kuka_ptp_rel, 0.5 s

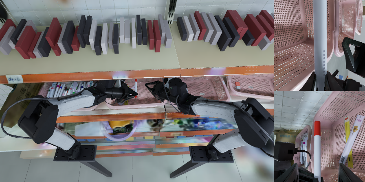R joints 44 84 40 24 -6 73, 302 -34 168, 59 73 -34, -1 -41 -91, 46. L joints -35 86 46 2 33 -61, 273 44 141, 23 -83 -50, 2 -51 86, 11. Camera -178 20 867, 55 1 -84, 1 -100 -1

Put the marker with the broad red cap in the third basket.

R: GRIP(46.1)
L: PTP_REL {A1 -1.18, A2 3.06, A3 0.52, A4 5.17, A5 1.46, A6 -3.25}
L: GRIP(0.0)
